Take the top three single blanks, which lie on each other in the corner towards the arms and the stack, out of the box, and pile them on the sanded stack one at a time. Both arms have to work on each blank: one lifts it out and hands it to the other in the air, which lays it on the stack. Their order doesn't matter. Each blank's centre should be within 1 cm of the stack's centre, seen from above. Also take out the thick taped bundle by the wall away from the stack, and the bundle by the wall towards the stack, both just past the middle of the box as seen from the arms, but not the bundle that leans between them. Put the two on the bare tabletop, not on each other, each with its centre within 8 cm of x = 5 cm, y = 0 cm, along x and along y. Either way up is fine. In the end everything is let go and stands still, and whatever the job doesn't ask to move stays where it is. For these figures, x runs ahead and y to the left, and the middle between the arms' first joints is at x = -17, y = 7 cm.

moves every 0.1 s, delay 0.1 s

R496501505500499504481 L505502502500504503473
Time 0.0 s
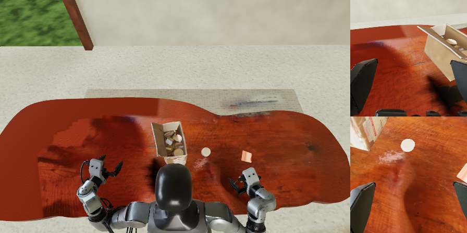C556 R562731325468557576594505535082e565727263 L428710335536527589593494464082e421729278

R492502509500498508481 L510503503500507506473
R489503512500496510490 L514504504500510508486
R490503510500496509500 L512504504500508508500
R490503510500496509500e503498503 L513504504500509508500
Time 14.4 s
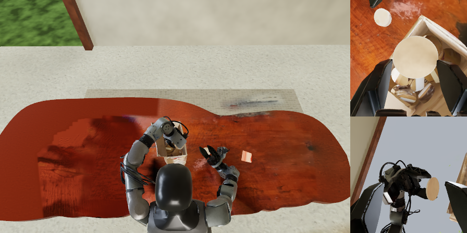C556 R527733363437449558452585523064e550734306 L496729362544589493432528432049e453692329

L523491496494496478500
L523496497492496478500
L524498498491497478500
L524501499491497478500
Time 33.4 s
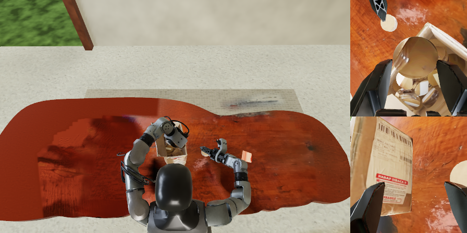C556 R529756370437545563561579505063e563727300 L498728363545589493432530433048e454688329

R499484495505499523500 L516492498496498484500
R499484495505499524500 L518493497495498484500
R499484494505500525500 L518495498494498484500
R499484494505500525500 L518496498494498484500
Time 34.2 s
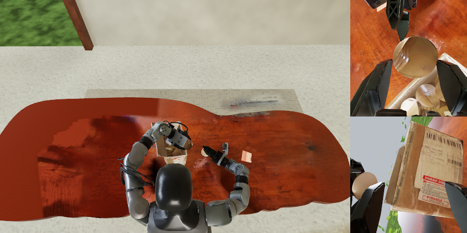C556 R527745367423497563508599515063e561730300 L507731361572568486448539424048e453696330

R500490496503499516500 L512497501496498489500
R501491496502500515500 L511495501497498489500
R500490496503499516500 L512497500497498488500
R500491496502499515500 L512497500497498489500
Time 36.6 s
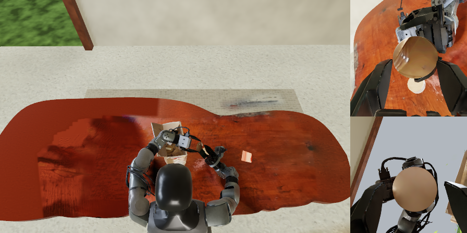C556 R523732363435450558455586523063e553734302 L519733360591538485469544416048e458708330

R500498498 L503498501
R501499499 L502498500
R502499499 L501498501
R502499499 L501497500
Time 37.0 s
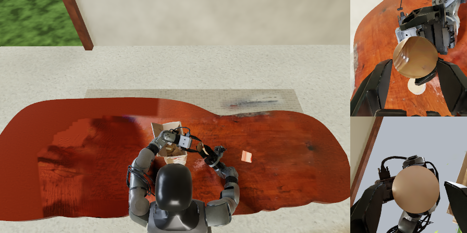C556 R523731363436450558454586523063e553734302 L520733360591538486469544416048e458709330

L501497500
L501497500
L501498500
hold
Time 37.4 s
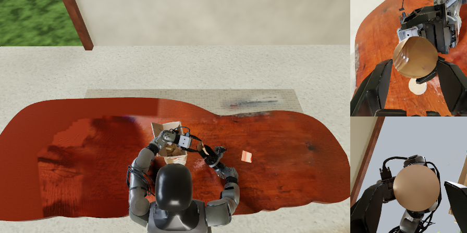C556 R523731363436449558453585523063e553735302 L520733360592537486469544416048e458709330

hold
hold
hold
R500500500500500500480
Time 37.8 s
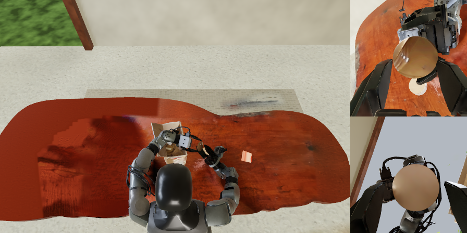C556 R523731363436449558453585523063e553735302 L520733360592537486469544416048e458709330

R500500500500500500480
R500500500500501500489
R500500500500500501495
R500500500500500501495
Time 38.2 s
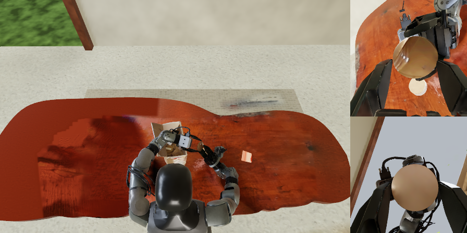C556 R523731363436449558453585523049e553735301 L520733360592537486469544416048e458709330

R500500500500500501495
R500500500500500500505
hold
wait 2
L500500500500500500514
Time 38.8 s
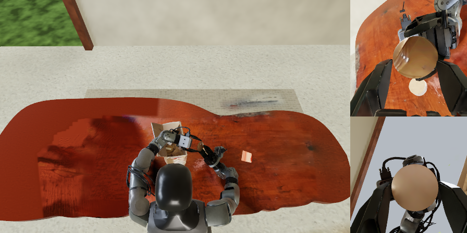C556 R523731363437449558453585523049e553735301 L520733360592537486469545416048e458709330

L500500500500500500507
hold
hold
hold
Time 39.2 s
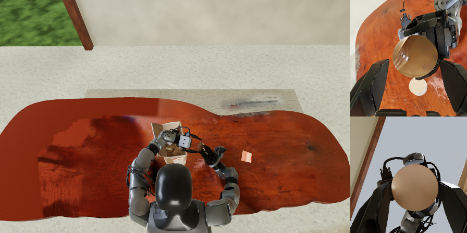C556 R523731363437449558452585523049e553734302 L520733360592537486470545416056e458708330

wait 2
R503504500500500497500 L495498501
R508508500499501494500 L490495501
R508511500497501487500 L488495501502502503500
R506512501496501482500 L489496500503503505500
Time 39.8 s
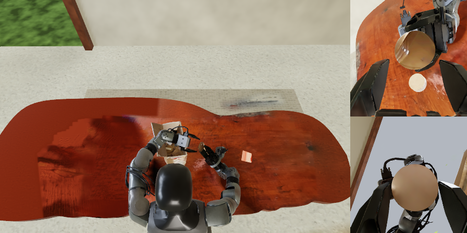C556 R525733363435452559457587522049e554734302 L518733360592538486469544416056e456708330

R504511501496501478500 L490498501506504508500
R504510501496501478500 L488502501507504511500
R504510501496502477500 L489504501507504512500
R504508502497502478500 L488504501506504512500
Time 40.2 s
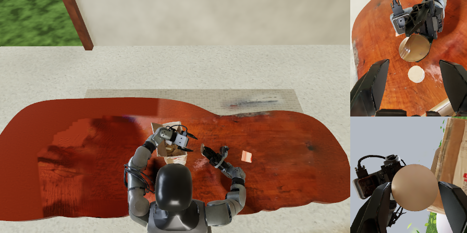C556 R526739363424478562486598517049e559732298 L513732361586549485460546421056e455704330

R504507502497502478500 L488504502506504512500
R505507503497502478500 L487503502507503512500
R506507502496502478500 L486502504507502513500
R506508502496502478500 L487501502506502513500
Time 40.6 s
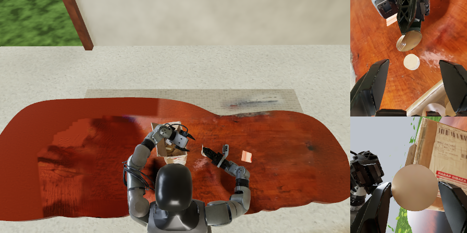C556 R527744364423503563514598512049e562730296 L509732361577562485450545426056e455700330

R505508501496502478500 L488501501505502513500
R505508502496502478500 L487501502504502514500
R506507502497502478500 L487501502504501514500
R507508501496502478500 L487500503504500514500
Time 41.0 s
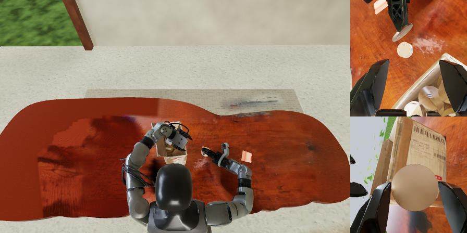C556 R528748364428528564542590507049e564729295 L505731361566574486441540430056e454696330

R506508501496502478500 L486501502503500514500
R506508501496502478500e499500503 L486502502503501514500
R506507502496502477500e498501505 L486503502504501514500
R508507503497502477500 L487504502504502514500
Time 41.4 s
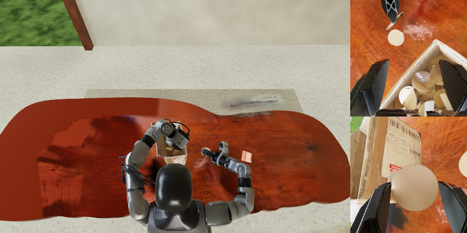C556 R530753364438547563563578503049e565728295 L502731361555583488435533432056e455692330

R508509502496502476500 L486506502504502514500
R507509501496502477500 L486506503505502514500
R503505500497501485500 L490503503504501509500
R502505500497500487500 L491504502503501508500
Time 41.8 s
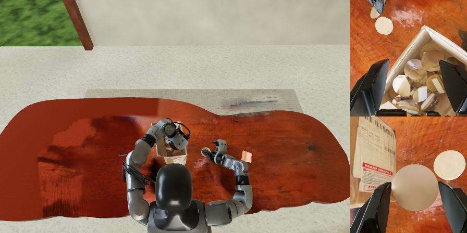C556 R533756365456565562582557499049e564728297 L498732361541591490428525435056e456690329

R503505501497501486500 L491505503503501509500
R502505501498500487500 L491504503504501509500
R502505500498500488500 L491504503504502508500
R503505500498501487500 L491504503504502507500
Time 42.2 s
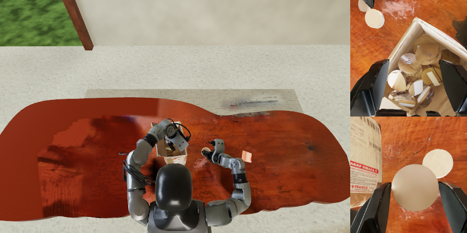C556 R534759365469574560591541497049e562728300 L495734361531595492424519437056e457689329

R503504501498501487500e492504508 L492504503504501507500
R501503501498500490500 L493503502504501506500
R503502501498501491500 L493503503504501506500
R507502502499502490500 L493503503503501505500
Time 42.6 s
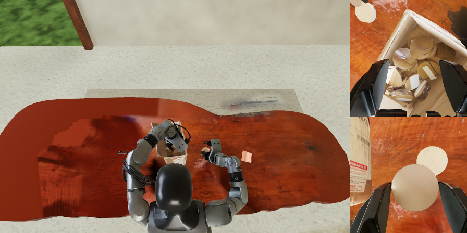C556 R534761365478578558595529496049e560728302 L493735361524597494422516439056e457688329

R503503501499501491500 L494503504503501505500
R502503501499500492500 L495502503503501505500
R502502501499500493500 L495502503503501505500
R502502501499500493500 L495502503503501504500
